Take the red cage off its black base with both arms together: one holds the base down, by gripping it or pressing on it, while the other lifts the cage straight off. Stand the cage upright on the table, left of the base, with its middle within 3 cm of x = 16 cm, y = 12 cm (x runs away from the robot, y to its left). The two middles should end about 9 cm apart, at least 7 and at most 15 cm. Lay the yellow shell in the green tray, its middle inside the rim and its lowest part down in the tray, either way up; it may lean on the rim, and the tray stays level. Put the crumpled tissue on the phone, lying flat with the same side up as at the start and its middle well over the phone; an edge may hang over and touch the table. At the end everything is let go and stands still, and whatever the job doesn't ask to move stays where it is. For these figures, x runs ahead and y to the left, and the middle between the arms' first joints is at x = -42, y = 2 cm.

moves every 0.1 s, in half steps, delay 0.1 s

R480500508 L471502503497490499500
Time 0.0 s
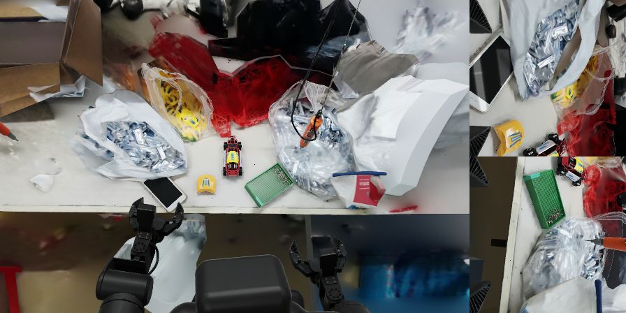C570 R558823302491559580599498513108e572751173 L443822331510556582599502487108e428774197

R460500519497500499500 L440504504497478497500
R446496527496498501500e527534533 L426502506497474497500
R442492530e538538541 L426506506495474497500e487504512
R442494529498496501495 L425506507497474497494e476504516
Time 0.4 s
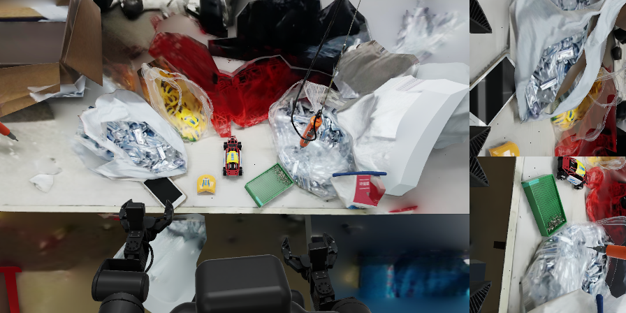C570 R551824305492561578599497512108e573755176 L432823332500558581600499501108e431775197

R441496527496498501495 L425506507496476499494
R445492532498498501495e505542544 L426506506495474497493
R444492530e510542547 L427502508497474497495e494510523
R444492530500498500500 L426504506497474497500e482506522
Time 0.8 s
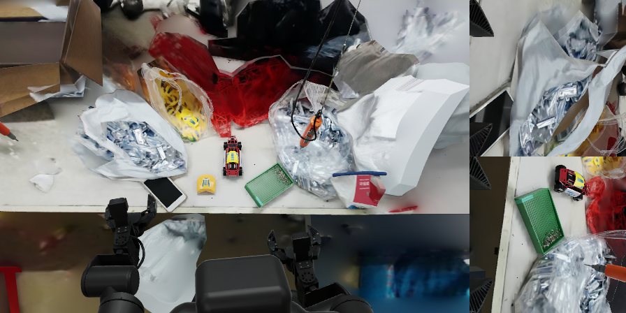C570 R540824311491564577599497514102e574764185 L415824333484562577597497522101e430777202

R443498526496498501500 L425504507496476499500
R444496528e488540550 L426504506495474497500
R446496529498498501500e492538555 L427504508497474497500
R446498527496496501495 L427504508497474497494e480506531
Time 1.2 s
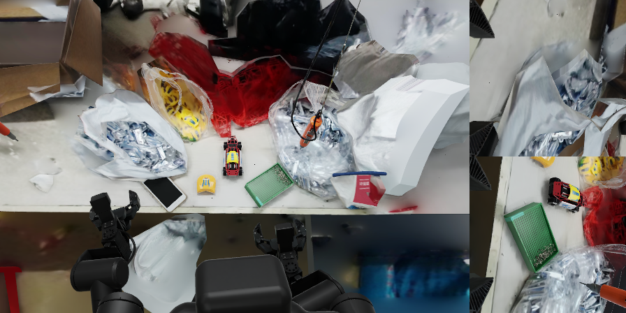C570 R530824315491566575599498514102e572771193 L402825333473564572593497537101e429779207

R444494530498498501495 L426504506496474495494e470504530
R444496528498500501495 L423502507497476497493
R443496526496500501500e482530556 L427504508497474497500
R446496527e487528560 L430506509497474497500
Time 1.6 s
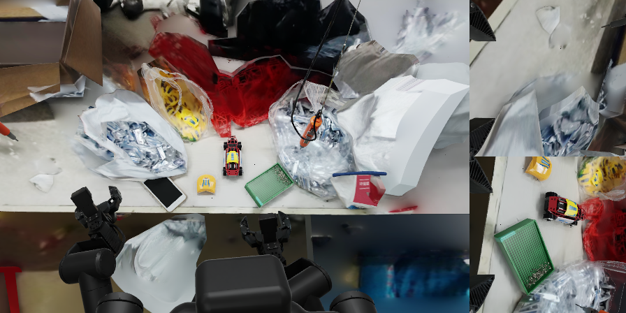C570 R518824320490569572599499514097e565778203 L385826334461567563583496556093e426781215

R449494531500498500500 L430506511497474497500e473502542
R445498525496498501500 L430506511497474497500e465498542
R445498525 L426508512495476497500
R446496527498498501495e479516559 L432510517496474495494
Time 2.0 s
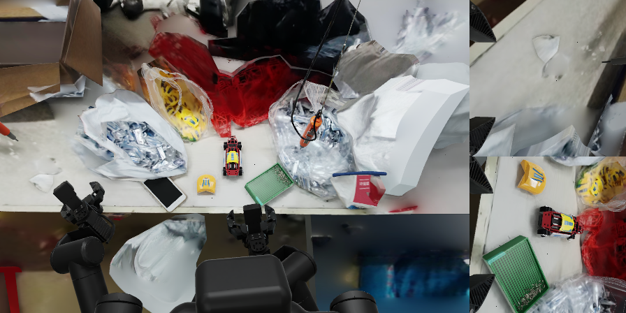C570 R508824325490570571599499515097e559782214 L371828336452570552571496570093e424782225

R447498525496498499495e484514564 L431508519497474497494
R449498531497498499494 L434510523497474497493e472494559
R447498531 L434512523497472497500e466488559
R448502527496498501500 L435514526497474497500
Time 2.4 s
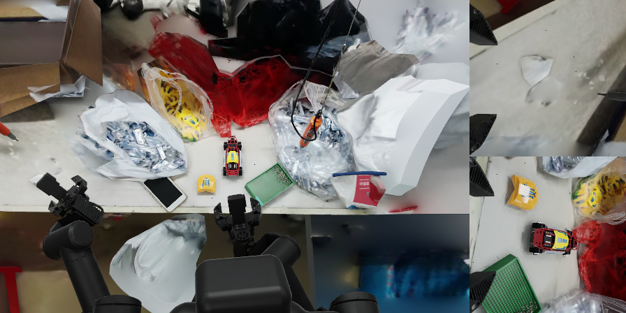C570 R500824329490572569599499516091e555784223 L358830339445572541557497582087e421782235

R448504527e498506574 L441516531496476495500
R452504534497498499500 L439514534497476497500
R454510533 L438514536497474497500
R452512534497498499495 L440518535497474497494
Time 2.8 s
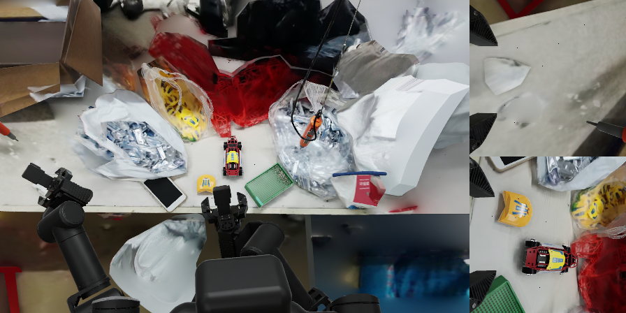C570 R488826335489574567599500517090e552785237 L344835344439575527539499592085e417778252

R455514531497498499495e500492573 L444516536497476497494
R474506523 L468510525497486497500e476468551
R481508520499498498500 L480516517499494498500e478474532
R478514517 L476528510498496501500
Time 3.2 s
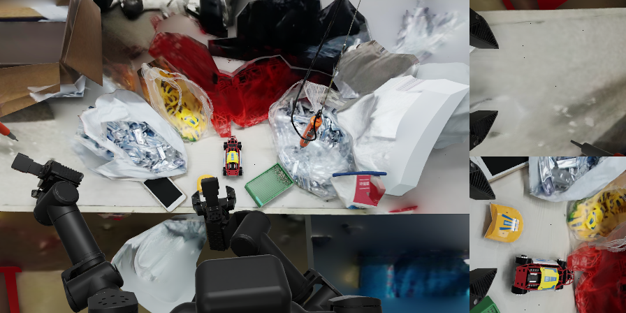C570 R482829340489575565598499518086e552783247 L336838349438576519528499596080e414771265

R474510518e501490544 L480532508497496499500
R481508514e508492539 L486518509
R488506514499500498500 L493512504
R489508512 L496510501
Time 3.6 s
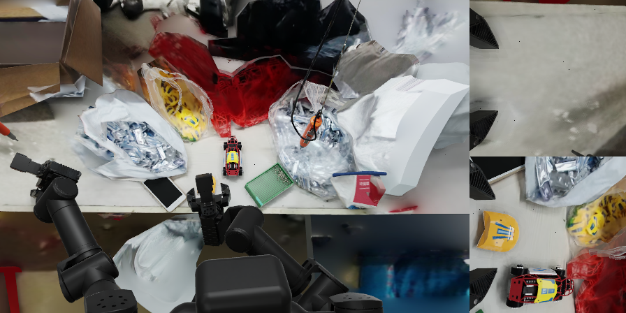C570 R478831343489576564598499517086e552782254 L333843351438577517526500596080e412768269

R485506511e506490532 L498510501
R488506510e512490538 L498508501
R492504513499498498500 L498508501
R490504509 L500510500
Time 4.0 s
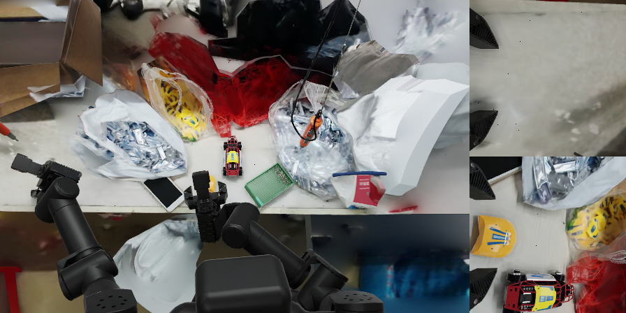C570 R476833344489576564598500517086e552781259 L332844351438576517526500597080e411767270

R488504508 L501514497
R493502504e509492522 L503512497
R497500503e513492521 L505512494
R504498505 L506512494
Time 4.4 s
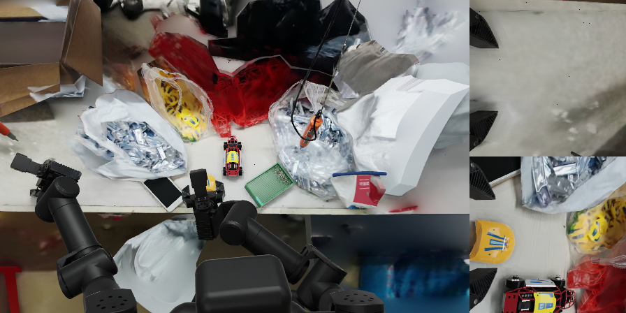C570 R474833345489577563598500517086e552780261 L332844351437576517526499597081e411767270

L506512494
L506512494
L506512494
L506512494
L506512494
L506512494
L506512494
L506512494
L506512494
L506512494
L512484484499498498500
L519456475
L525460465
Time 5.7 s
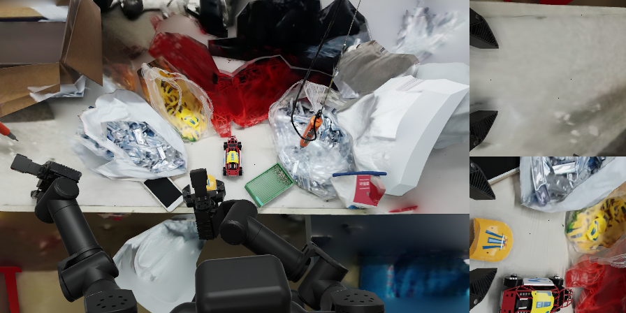C570 R475833345489577563598500518086e552779262 L334840349438577516525500597080e413770266

L530480455
L538498446498498501500
L532496454
L524500470
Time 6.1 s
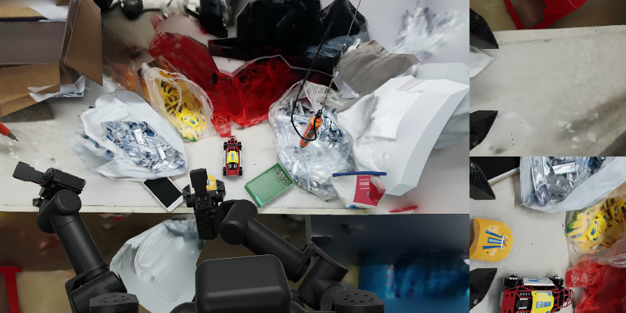C570 R475833345489577563598500518086e552779262 L340837340437576515524500597080e417777256

L517508474
L516512478499498498500e497506470
L515514481e492504473
L505506488
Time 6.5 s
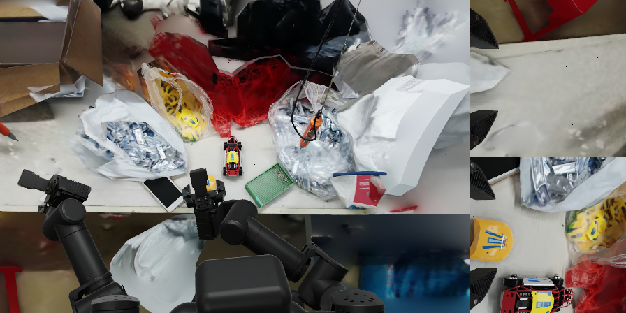C570 R475833345489577563598500518086e552779262 L343839335438577515523500597080e418779251

L503510495
L502512499
L502516499
L502518499
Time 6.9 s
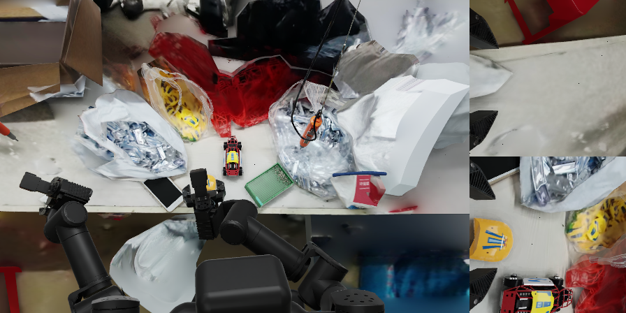C570 R475833345489577563598500518086e552779262 L343840335437577515523500597080e418779249

L502518499e487496493
L503512501e485496492
L499504496
hold
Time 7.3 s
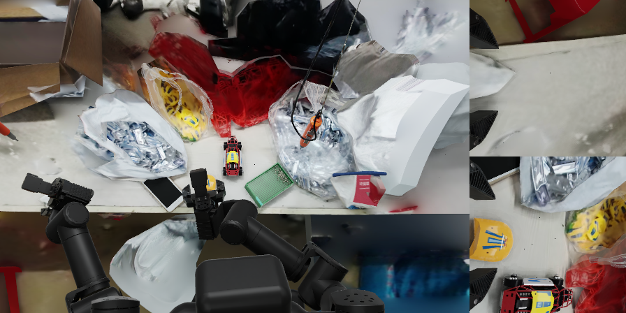C570 R475833345489577563598500518086e552779263 L344843335438577515523500597080e416778249

hold
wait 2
R508504506500496500500 L496502499
R517508514500492500500 L491502499
R516532512 L496500499500498500495
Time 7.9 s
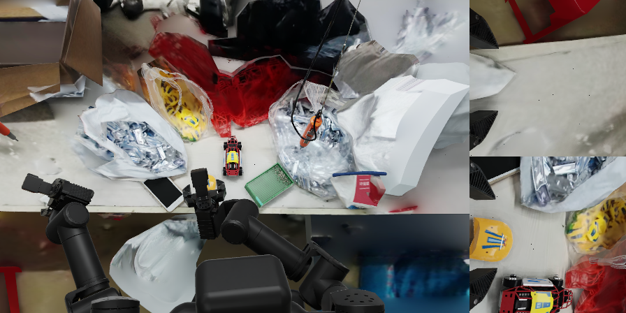C570 R476834346487577563598500521086e554779263 L343843334438577515523500597080e416778249

R506552506e514494517 L500498500500498500495
R503552497e509492516 L504500501502500499490
R504536501 L508504500502500499490
R500516500500498500495 L506506498500500500490
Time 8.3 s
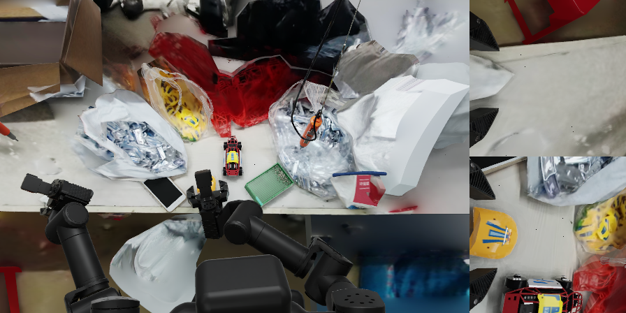C570 R477842347486577563598500521086e556778265 L343843334437576515523500597073e416778248

R499506498500500500495 L504504499500500500490e492498496
R500502500500500500490 L502502499500500500490e491498497
R500502500500500500490 L499502496498500501490
R499502498500500500490 L499502498500500500490
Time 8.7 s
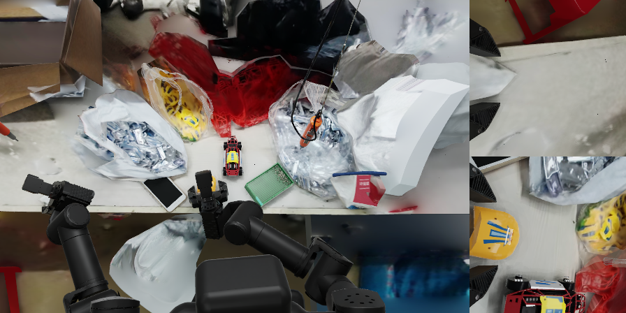C570 R477843347486577563598500521078e556778266 L344843334437576515523500597060e415778248

R500502500499500498490 L502502499499500498490
R500502500499500498490 L502504499499500498490
R500502500500500500490 L503504501499500498490
R499502498500500500490 L503506501500500500490
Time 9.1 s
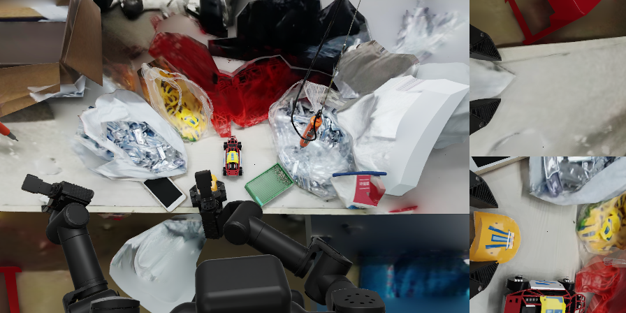C570 R477843347486577563598500521066e556778266 L343843334437576515522500597051e415778248

R499502498500500500490 L504506499500500500490
R499502498500500500495 L504506499499500498490
R499502498500500500495 L506506498499500498505
R499502498500500500495 L506506498
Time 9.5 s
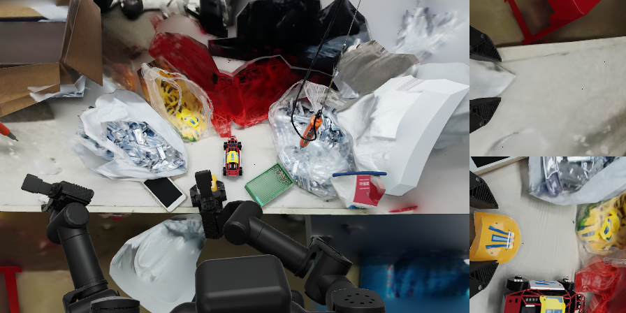C570 R477843347486577563598500521066e556778266 L343843334437576515522500598049e415778248

R501456489500500500505 L517462507
R500410481 L529418514
R496428495 L516434518
R499476504e508494512 L503478510
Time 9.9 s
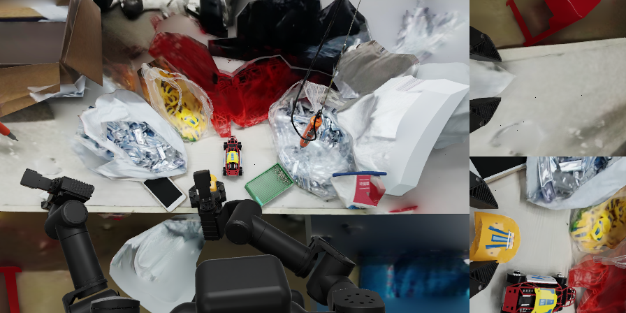C570 R476832345486576563598500521066e558778266 L346832336437576515522500597049e415778248

R505500503e507494510
R503500503
hold
hold
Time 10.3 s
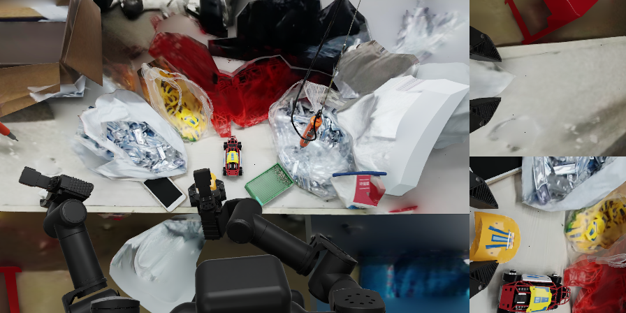C570 R477832345486576563598500521066e560777267 L347832336437577514522500597049e416779247

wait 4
R516492497500494500500 L530500503500508500500
R531484492500488500500 L558500505500518500500
R541480496500486500500 L572502503498522501500
R541478498502486499500 L570500501498520501500
R542480500502486499500 L572500503500520500500
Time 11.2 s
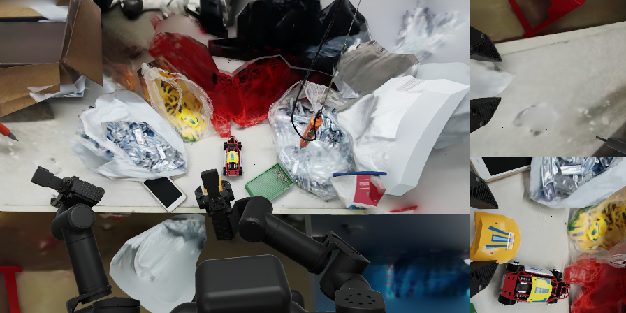C570 R483829343481577561595500530066e569776267 L359832337440577522535500594049e418780242

R541484498500486500500e562480510 L572500503500520500500
R544488501502488499500e561478508 L572502503500520500500
R544490501502486499500 L572500503500520500500
R542496495500486500500 L572502503500520500500e494498468
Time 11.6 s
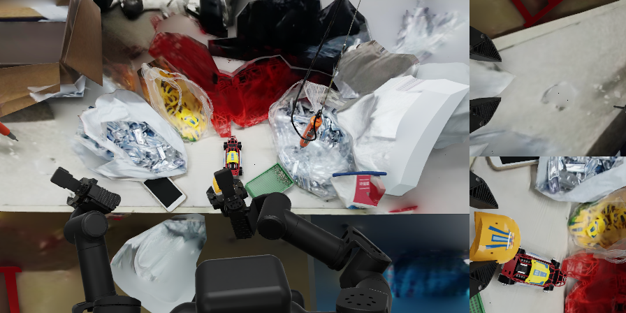C570 R491827342475577559592500538066e579772268 L371832338443577529546500589049e420782237

R546494500502486499500 L573502505500522500500e489496472
R547496502502486499500 L568500502499522503500
R547496504502488499500 L570500503501520502500
R547496504502488499500 L570500503501520502500
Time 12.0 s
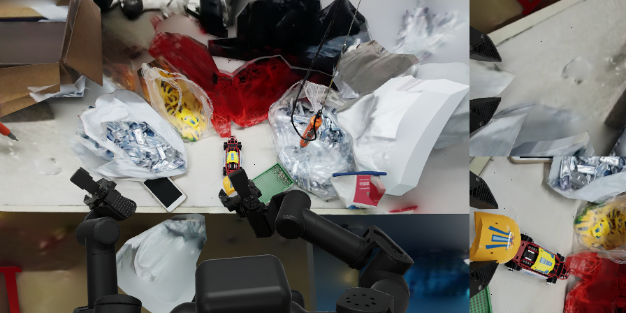C570 R500827341468577556587501549066e592767268 L387832339448577538559500581049e420782232

R545498505502486499500 L572502503498520501500
R547498504501486497500 L573500505500520500500
R547498502501488497500 L573500505500520500500e490496488
R545498503502488499500e539476484 L572502503500522500500e489496491
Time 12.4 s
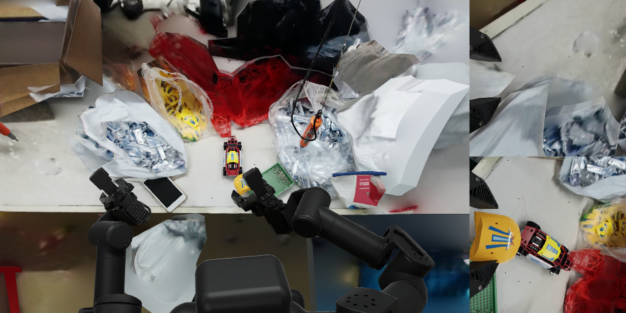C570 R508827342464577553583500556066e600761267 L400832340454577544569500573049e421782229

R544500501500486500500 L568500504501522502500
R546502500500486500500 L570500503501520502500
R549500502501488497500 L572500503500520500500
R546504500501488497500 L572500503500520500500
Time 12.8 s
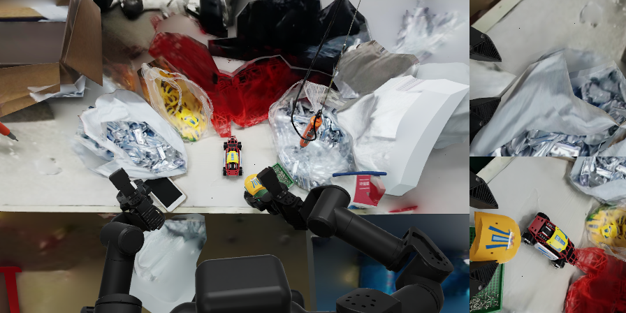C570 R517828342458577549577501564066e608756264 L414832341460577551578499562049e420782228

R542506502500488500500 L570500503499520503500
R539518503500490500500 L573500505500522500500e494498508
R535526504501492497500 L569498508500520500500e492498509
R520522498 L541498504501512502500
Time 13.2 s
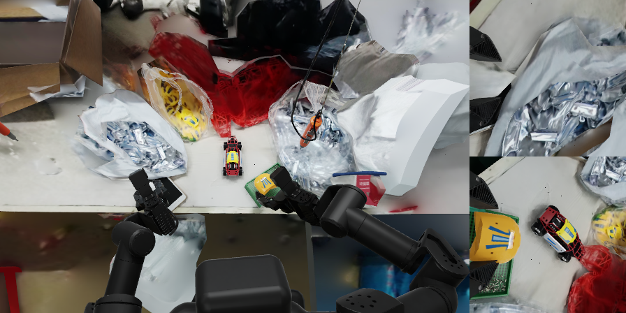C570 R525830342454576546571500571066e613751262 L430833342469577556587500549049e421782229

R512522498 L533506504501508502500
R506524500 L531512505501508502500
R504526499 L533514504500508500500
R501520497 L526512504
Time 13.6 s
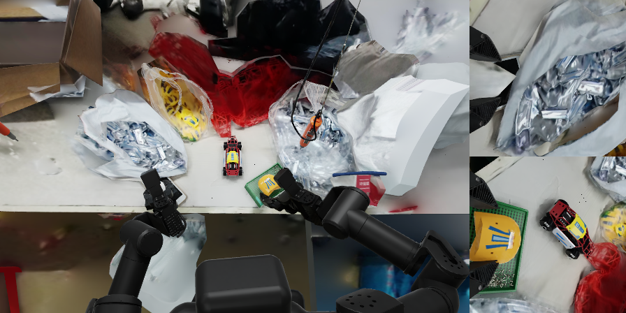C570 R528835343455577546570499571066e613751261 L437834343472577558590500544049e421782230

R499514498 L516514503
R499512498 L511514503e491498505
R497510497 L505514503e487496506
R499508496 L503514501
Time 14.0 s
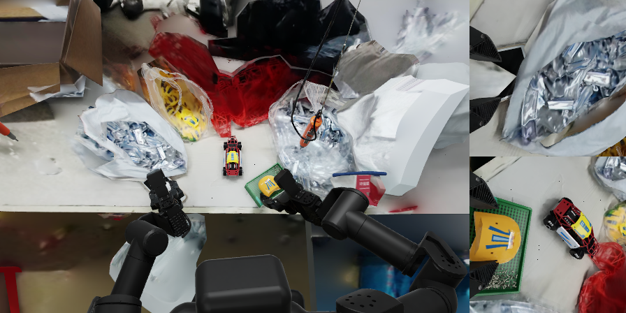C570 R528837343455577546570499571066e612752261 L439837344472577558590500544049e422782231

R499508496 L504514501
R499508498 L504514501
R497506499 L503508501
R497504499498500501515 L503504501500502500520
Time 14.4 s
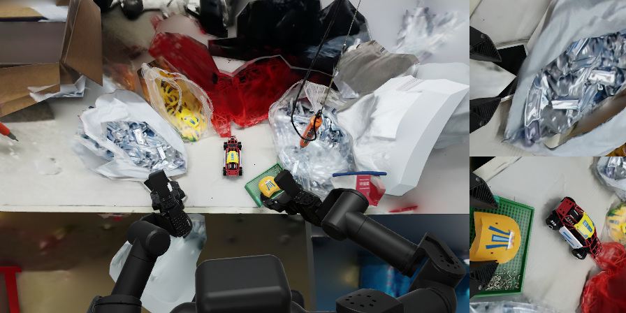C570 R528838343455577545570500571066e612752261 L440840344472577558590500543049e421782232

R497502499501500502515 L501500502502502499520
R497500499500500500512e498508492 L500500500500500500515
R501502496500500500505 L497500499501500502506
R496498499
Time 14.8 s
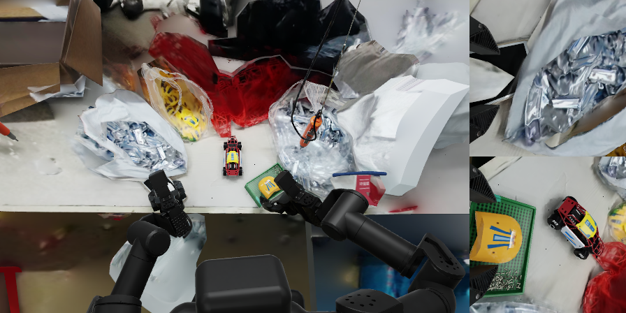C570 R528838343455577546571500571080e612753260 L440840344472577558590500543067e421782232

hold
hold
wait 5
R499472496 L508464498
R499446490 L516430497497500499500
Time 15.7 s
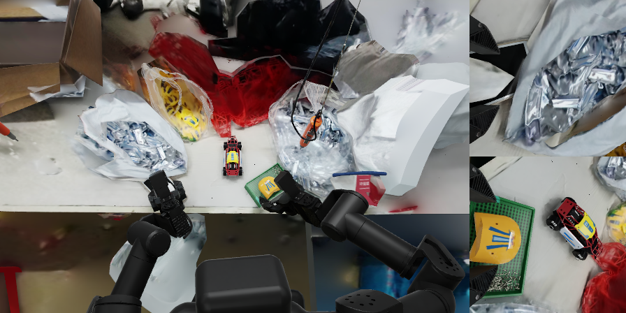C570 R528838342454577545571500571080e612753260 L440839343472577558590501543068e421782232

R492440494503506501500 L536434514495506497500
R482448497504512501500 L551454530495512497500
R467470496505516503500 L559472536492512496500
R457488497508520504500 L561484535491512497500
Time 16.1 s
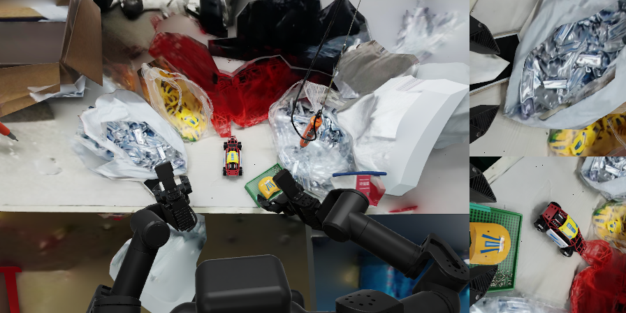C570 R525827341457575550575499566080e613752259 L448828346476579556593501538068e424782238

R452500494508524504500 L562486537491514497505
R450500493506524506500 L561486535491514497505
R448500493506522506500 L559484536491512497506
R453502496506524505500e445558479 L561486535491514497500e516484571
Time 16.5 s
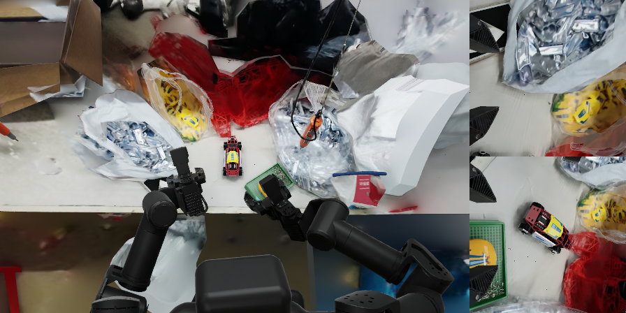C570 R516826342466570563587497550080e605762257 L461826353483584551596502528072e430782252

R453504496506524505500e438558477 L563488535491514499500e510478572
R455506497506524506500 L557490535492514500500
R458508500508524504500 L561494535491514497500
R458512498506524505500 L563496533489514497500
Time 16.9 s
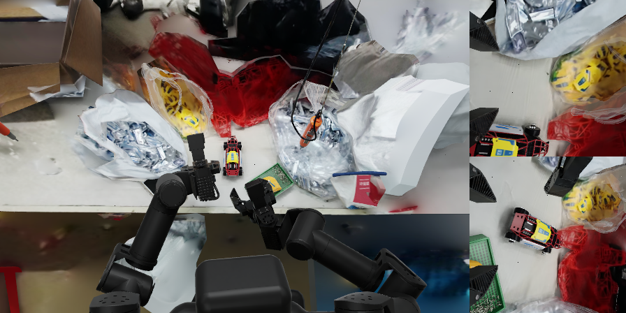C570 R508826343477565573594496533080e592772254 L473825359490588546598502518074e434777266

R456514501506524505500 L564498530489512497505e516464571
R461518504506524505500 L566500530491512497505e509458570
R475514499503512503500 L532500522496508501500
R482516502503510501500 L528502516496508501500
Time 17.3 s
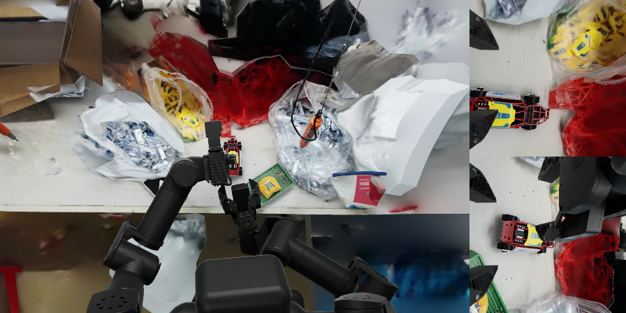C570 R500828344486561578598499518080e580779251 L484825364495591541599501510079e438771277

R487516512504516501500 L538508515493510498500
R479520507503514501500 L541504517493508498500e508464546
R488514502500508500500 L523500512e490470536
R492512502500506500500 L512502511499504503500
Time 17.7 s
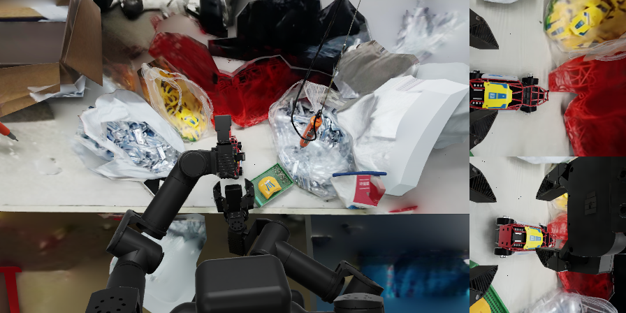C570 R498830347493558581600499509080e573781250 L491826367498593538600500506079e440767283

R494510506503508501500 L516504510496506501500
R494512506503508501500 L521502508496506501500
R492512502 L519500507e499476525
R494510502500504500500 L516502505497504499500e493474523
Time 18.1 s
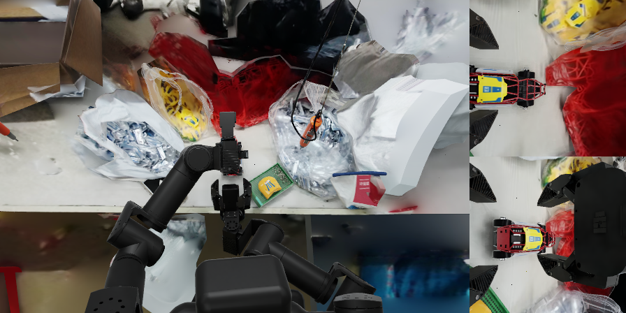C570 R497831348497557582600500504080e569782250 L495827368499593536600500503079e441763287

R495508504502506499500 L507502510
R495508504502506499500e490498516 L511500509498502501500
R494508502e496496520 L514500504
R497502503 L509500503e498484513
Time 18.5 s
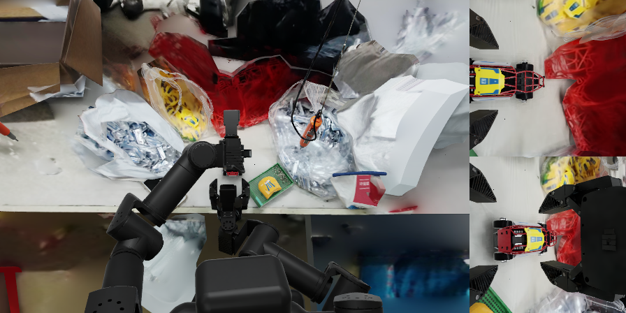C570 R496833349499556583600500501080e567782251 L497828369500594535600500501079e440760290

L504500501e493488511
L495498504
hold
hold
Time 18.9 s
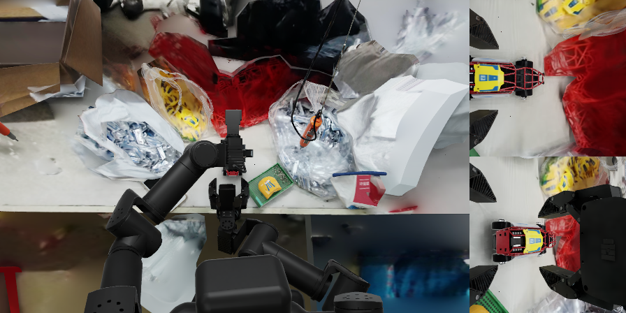C570 R496833349500556583600500501080e567782253 L497828369500594535600500501079e441758292

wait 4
R503512518 L498518507
R509522535 L497538516
R508522539 L498548513
R506520538 L500548508
R501520535 L503542501
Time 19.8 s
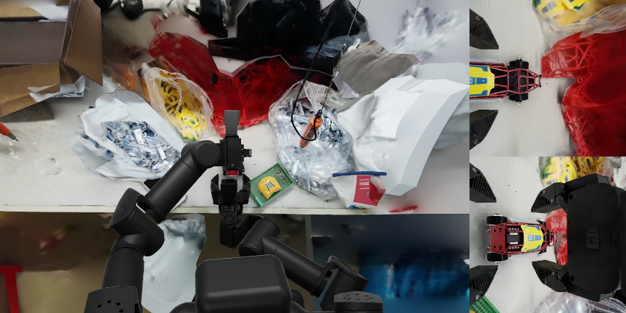C570 R497837355499556583600500501080e566781255 L496835372500594535600500501079e442757292

R500520534e490492528 L504532499
R500510521503500501460e498494521 L504516499500500500460e502492506
R499500509502498499460 L504506499500500500460e498492507
R498500501500498500460 L499500503501500502460
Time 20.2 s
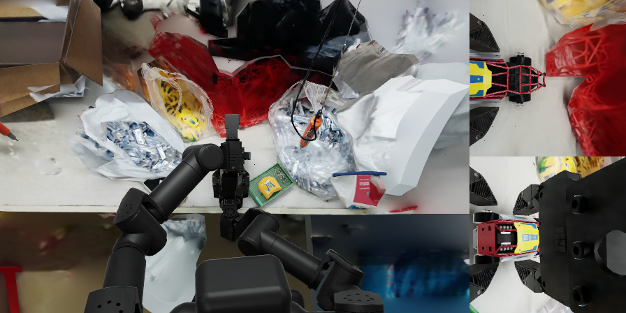C570 R497840360499556583600500501066e564780259 L497841372500594534600500501063e444757293

R498500501500500500460 L500500500500500500460
R497500499500500500460 L500500500500500500460
R499500498500500500460 L500500500500500500460
L502484499
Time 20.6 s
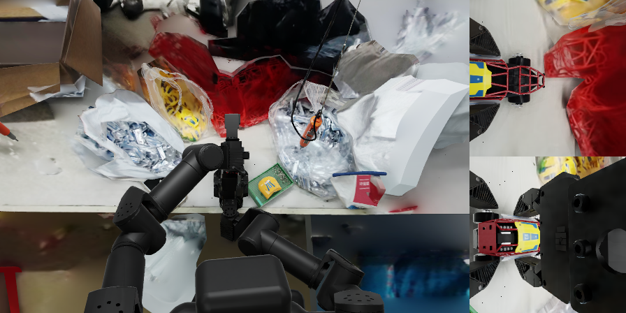C570 R497840360499556583600500501066e564780259 L497841372499594534600500501063e443756293

R500502500 L502468499
L503474501
L503478503
L502476499
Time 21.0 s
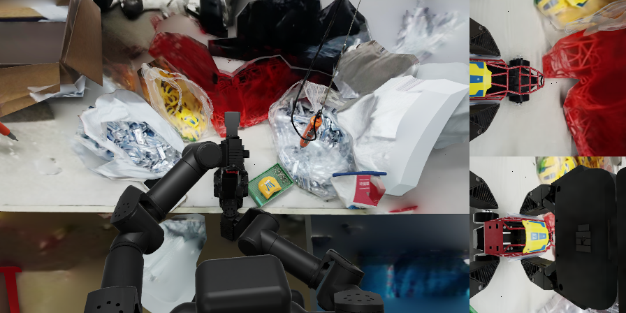C570 R497840360499556583600500501066e564780260 L496836372499594534600501502063e442756293

Re507494515 L503474501
Re509492516 L503478503e486486510
L503482503e486484510
L499482504
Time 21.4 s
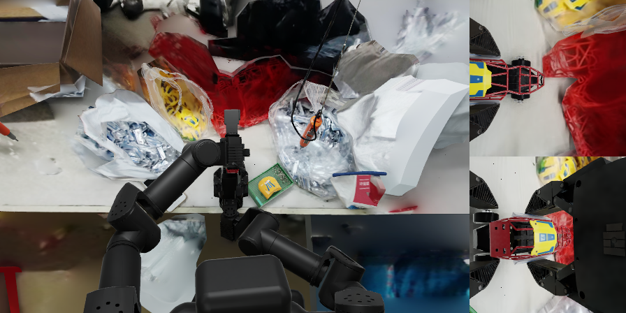C570 R497840360499556583600500501066e565779261 L497833372500594534600500502063e440755294

L503484501
L503484501
L503486501
Re505494511 L503492501
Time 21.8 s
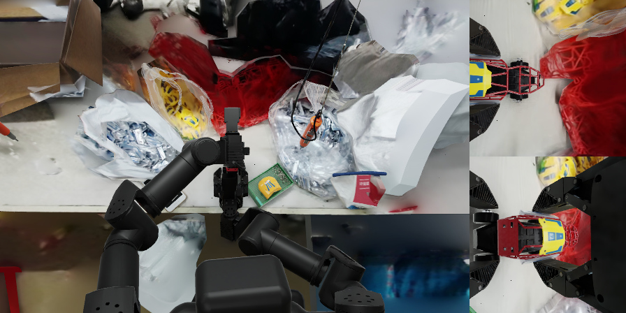C570 R497840360499556583600500501066e565779262 L496830372499594534600500502063e439753295

Re505494511 L502496499e493492504
Le493492504
hold
L504498501
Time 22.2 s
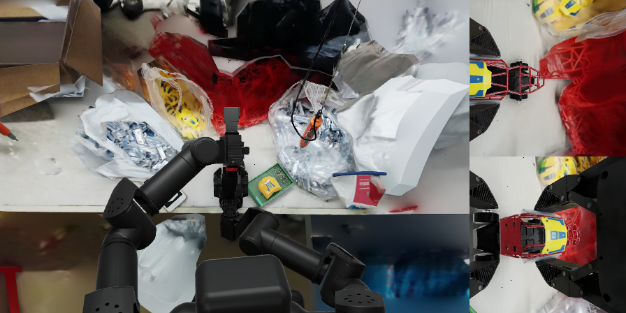C570 R497840360499556583600500501066e565778263 L496829372499594534600500502063e438753296

L504498501
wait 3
R499500498500500500516 L479500507
R499500498500500500516 L454498514
R500500500500500500514 L435498520
